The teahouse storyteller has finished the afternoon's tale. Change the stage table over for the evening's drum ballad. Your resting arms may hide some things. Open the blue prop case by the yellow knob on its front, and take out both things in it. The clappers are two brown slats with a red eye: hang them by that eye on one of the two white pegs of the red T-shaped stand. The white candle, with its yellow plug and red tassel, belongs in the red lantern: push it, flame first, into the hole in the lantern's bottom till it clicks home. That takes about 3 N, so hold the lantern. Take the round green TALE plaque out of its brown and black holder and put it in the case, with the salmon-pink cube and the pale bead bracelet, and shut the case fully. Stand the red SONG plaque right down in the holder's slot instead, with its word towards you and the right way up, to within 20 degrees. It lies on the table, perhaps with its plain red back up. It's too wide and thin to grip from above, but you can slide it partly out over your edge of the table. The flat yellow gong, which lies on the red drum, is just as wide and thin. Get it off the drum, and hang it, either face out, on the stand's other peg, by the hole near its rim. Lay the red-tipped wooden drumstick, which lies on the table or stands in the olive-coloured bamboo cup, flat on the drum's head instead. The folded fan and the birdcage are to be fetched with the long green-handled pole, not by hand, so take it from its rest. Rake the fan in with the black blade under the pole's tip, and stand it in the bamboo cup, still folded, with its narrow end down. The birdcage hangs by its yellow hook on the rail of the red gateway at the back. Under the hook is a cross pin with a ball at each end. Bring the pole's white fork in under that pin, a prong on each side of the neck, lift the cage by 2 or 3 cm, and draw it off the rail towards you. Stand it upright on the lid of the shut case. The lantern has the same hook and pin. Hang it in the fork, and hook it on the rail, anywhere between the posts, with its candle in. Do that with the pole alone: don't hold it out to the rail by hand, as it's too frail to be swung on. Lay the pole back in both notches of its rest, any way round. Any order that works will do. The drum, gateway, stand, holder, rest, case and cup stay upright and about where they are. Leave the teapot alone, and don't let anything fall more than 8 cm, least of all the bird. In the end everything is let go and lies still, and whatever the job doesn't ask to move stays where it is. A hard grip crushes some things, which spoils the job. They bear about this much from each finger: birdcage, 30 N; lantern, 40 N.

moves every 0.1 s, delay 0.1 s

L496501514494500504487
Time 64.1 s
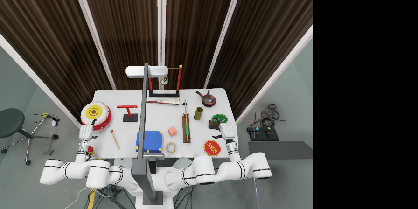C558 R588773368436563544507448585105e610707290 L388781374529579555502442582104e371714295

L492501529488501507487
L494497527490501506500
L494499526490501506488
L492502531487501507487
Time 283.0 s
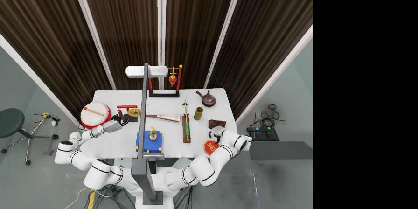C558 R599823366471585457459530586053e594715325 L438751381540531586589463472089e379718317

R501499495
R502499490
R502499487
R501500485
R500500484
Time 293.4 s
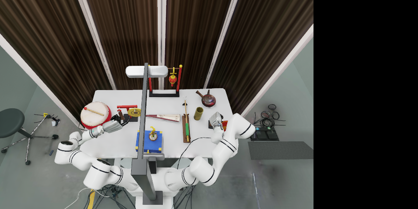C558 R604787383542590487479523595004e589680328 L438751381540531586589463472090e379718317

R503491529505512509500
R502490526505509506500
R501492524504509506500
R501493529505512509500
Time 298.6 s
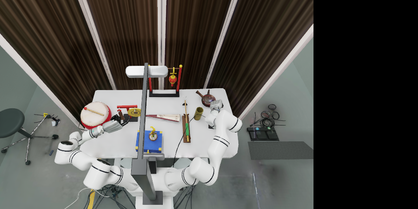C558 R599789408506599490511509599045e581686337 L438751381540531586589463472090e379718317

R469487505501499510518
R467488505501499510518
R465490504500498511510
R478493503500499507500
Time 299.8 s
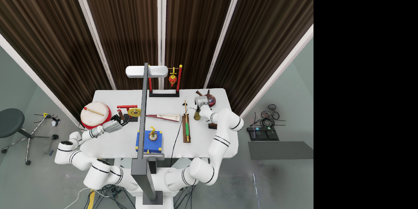C558 R563784414467594492503509600065e580683336 L438751381540531586589463472090e379718317

R479510501500499506500
R473515504501500508500
R468519503500499510500
R479513501500499506500
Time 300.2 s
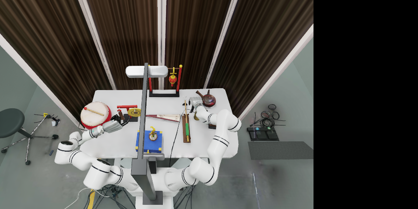C558 R552788415457590493501509600065e580689338 L438751381540531586589463472090e379718317

R482515501500499505500
R476520503501499508500
R471525501500498509500
R481518499499499505500
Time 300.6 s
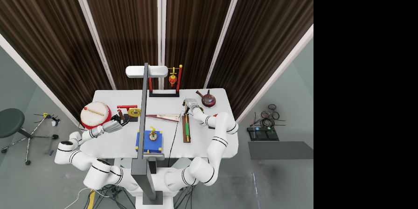C558 R543795417448585493499508600065e581699339 L438751381540531586589463472090e379718317

R482517501500499505500
R477521504501499507500
R472527500500499508500
R480519498499499506500
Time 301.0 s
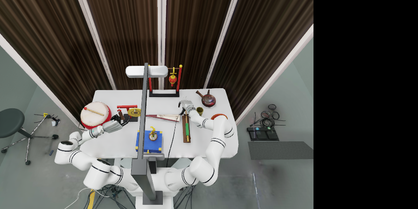C558 R535803418441580493497506600065e580711339 L438751381540531586589463472090e379718317

R481518500499499506500
R479520503501500507500
R476522499500499506500
R479519498499499505500
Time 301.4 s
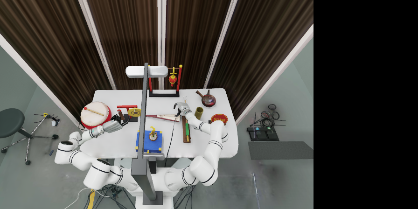C558 R527810419434575493496506600065e577722337 L438751381540531586589463472090e379718317

R489510500500499503500
R491509499
R491509500500500501500
R489509498
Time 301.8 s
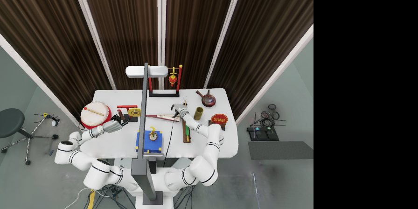C558 R523814420432573493496506600065e574729336 L438751381540531586589463472090e379718317

R490508498500499502500
R493506499
R494507498
R493506499
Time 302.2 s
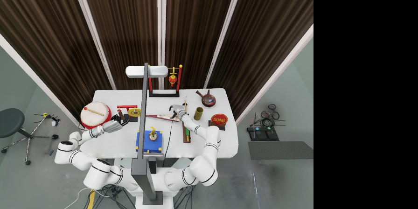C558 R520817419431572492495505600065e572733335 L438751381540531586589463472090e379718317

R493506499
R494504499
R496502499
R498500500
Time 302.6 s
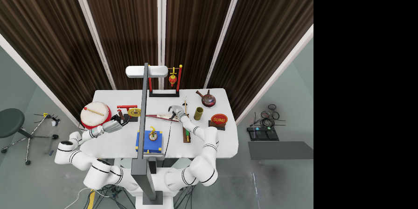C558 R519818419431572492495506600065e570735335 L438751381540531586589463472090e379718317

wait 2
R492505496500503501500
R486511493500506501500
R481516492499503501500
R482516496
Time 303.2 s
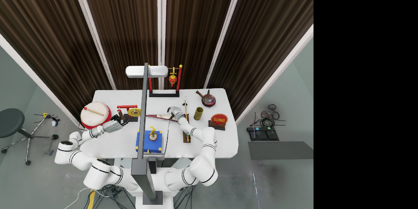C558 R514822418430571496500506600065e567736335 L438751381540531586589463472090e379718317

R491510498500500500460
R495506495499499500460
R498505493498499500460
R498509490497499499464
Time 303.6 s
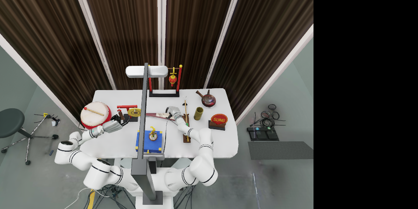C558 R512821420430571499501503600040e564738335 L438751381540531586589463472090e379718317

R499510490497499500466
R500500500500500500500
R500500500500500500510
R502499502500500500510
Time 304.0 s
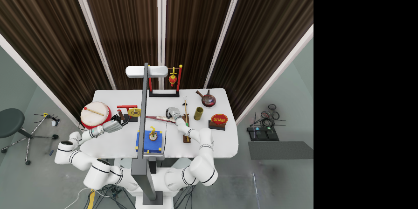C558 R512821420430571498501503600000e564738335 L438751381540531586589463472090e379718317

R500502498499500500505
R500501499
hold
hold
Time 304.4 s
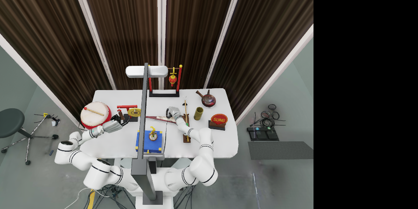C558 R512822419429571497501504600003e564737335 L438751381540531586589463472090e379718317

hold
R502492497500500498532
R503482495501500497532
R503484496502502494540
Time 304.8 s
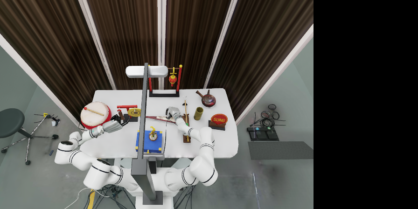C558 R512819417431572497500504600029e565735337 L438751381540531586589463472090e379718317

R503493495502503490540
R499498493501502492529
R499498494501502493520
R501499495501502492513
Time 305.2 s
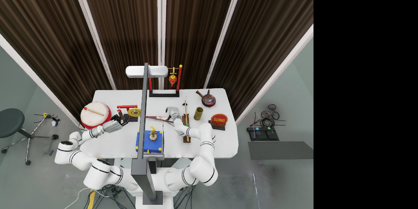C558 R513817415441581501504501600072e564730340 L438751381540531586589463472091e379718317

R499499493501502492507
R499500493500502493500
R498500496500501497500
hold
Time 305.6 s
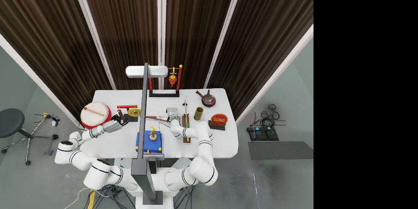C558 R513816413449586503506500600076e561729341 L438751381540531586589463472091e379718317

hold
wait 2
R496506499
R493511500
R490514499
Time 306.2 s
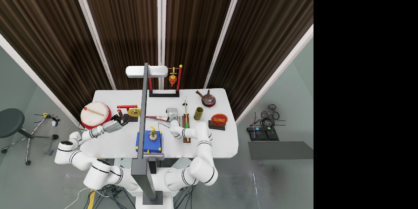C558 R512818414449586503506500600076e559731341 L438751381540531586589463472091e379718317

R490513500
R490513500
R490513500
R493508499500499500460
